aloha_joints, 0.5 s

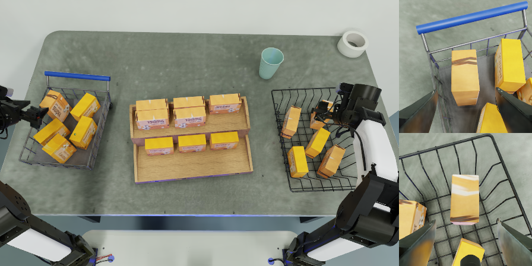R joints -20 96 73 -31 -4 -4, 420 -444 132, 54 -14 -83, -25 -97 0, 61. L joints 37 100 80 -38 40 46, 408 469 171, 69 -26 -68, -35 -94 0, 61. Camera -10 1 883, 43 -2 -90, 0 -100 3
[0.638, 1.739, 1.400, -0.665, 0.693, 0.802, 0.69, -0.343, 1.680, 1.280, -0.536, -0.073, -0.074, 0.69]

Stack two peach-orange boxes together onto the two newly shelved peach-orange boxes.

[0.586, 1.780, 1.305, -0.463, 0.652, 0.698, 0.71, -0.332, 1.767, 1.217, -0.370, -0.066, -0.054, 0.70]
